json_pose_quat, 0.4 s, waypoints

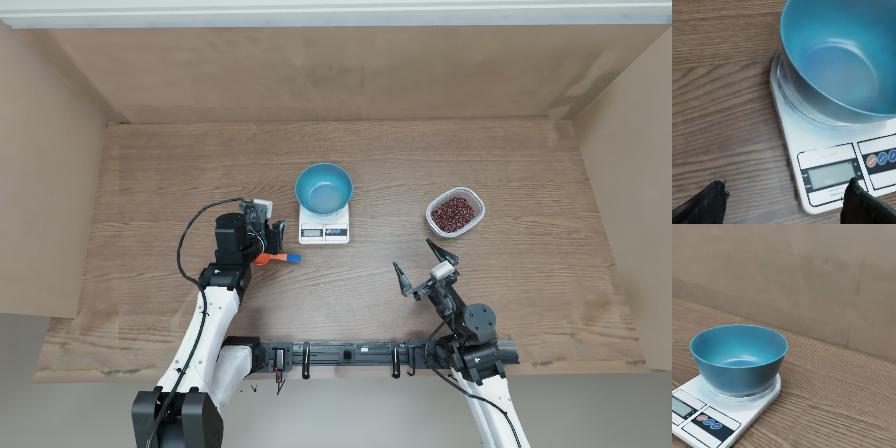R 216 -145 226, 85 53 2, 52 -85 12, 91. L 324 191 165, 72 -30 -63, -25 -95 17, 46. Camera 38 26 912, 35 1 -94, -2 -100 -1
{"right": {"position": [0.216, -0.145, 0.226], "rotation": [0.152, -0.660, -0.233, -0.698], "gripper": 0.091}, "left": {"position": [0.324, 0.191, 0.165], "rotation": [0.131, 0.899, -0.080, 0.411], "gripper": 0.046}}

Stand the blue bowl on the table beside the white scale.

{"left": {"position": [0.431, 0.170, 0.170], "rotation": [0.139, 0.963, -0.097, 0.211], "gripper": 0.045}}
